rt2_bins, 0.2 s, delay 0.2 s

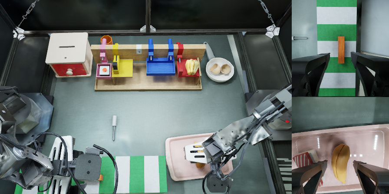R -152 -170 27, -1 2 -100, 0 100 2, 50. L -225 182 192, -1 -34 -94, -100 0 1, 37. Camera -289 26 770, 44 -1 -90, -2 -100 1

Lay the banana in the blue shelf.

0 127 128 128 128 128 128 76 128 128 128 128 128 128 103
